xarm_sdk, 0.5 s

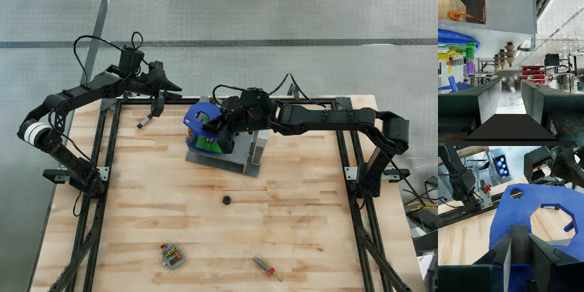R 131 57 235, 11 90 -41, 95 -22 -23, 14. L 290 165 184, 10 -88 -46, 100 9 4, 22. Camera -310 19 1023, 43 1 -90, 0 -100 -1
right.set_servo_cartesian([130.8, 57.0, 234.8, -151.0, -62.0, 51.0])
right.set_gripper_position(149)
left.set_servo_cartesian([290.4, 164.6, 184.2, 175.7, 62.4, 91.4])
left.set_gripper_position(239)

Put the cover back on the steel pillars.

right.set_servo_cartesian([131.3, 57.0, 226.3, -153.6, -61.8, 53.3])
right.set_gripper_position(0)
